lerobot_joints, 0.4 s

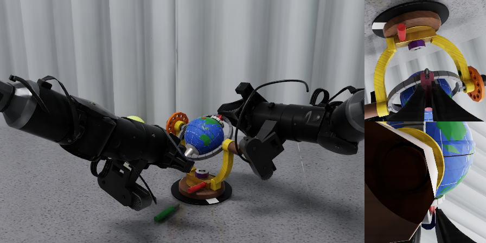R joints 13 105 -67 -62 -46 -70, 469 -68 145, 66 75 -12, -33 42 84, 13. L joints -47 93 -56 96 18 88, 375 15 103, 80 -40 -44, 53 81 23, 6. Camera -311 -83 391, 94 12 -32, 13 -99 0
{"right_j1.pos": 12.8, "right_j2.pos": 104.5, "right_j3.pos": -66.7, "right_j4.pos": -62.3, "right_j5.pos": -46.1, "right_j6.pos": -69.9, "right_grip.pos": 13, "left_j1.pos": -46.7, "left_j2.pos": 92.8, "left_j3.pos": -56.0, "left_j4.pos": 96.1, "left_j5.pos": 17.6, "left_j6.pos": 87.9, "left_grip.pos": 6}

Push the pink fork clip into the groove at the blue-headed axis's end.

{"right_j1.pos": 12.8, "right_j2.pos": 104.5, "right_j3.pos": -66.8, "right_j4.pos": -62.3, "right_j5.pos": -46.1, "right_j6.pos": -69.9, "right_grip.pos": 9, "left_j1.pos": -47.5, "left_j2.pos": 94.0, "left_j3.pos": -57.3, "left_j4.pos": 92.1, "left_j5.pos": 19.5, "left_j6.pos": 92.2, "left_grip.pos": 0}
